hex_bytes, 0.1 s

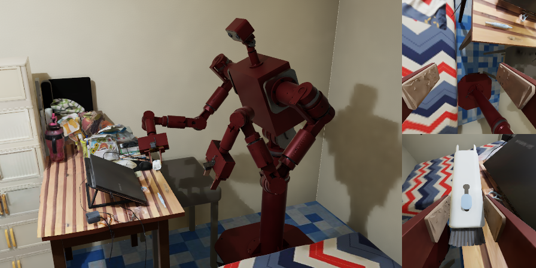R -211 742 1653, 21 54 -81, -98 16 -14, 38. L 37 681 1342, -34 93 15, -33 -27 90, 74. Base. Camera 841, 0 34 94, 100 0 0

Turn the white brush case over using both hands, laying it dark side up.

86C7CB7D582E9218DAFFF82A91D85D6EA8A57F3000800800800
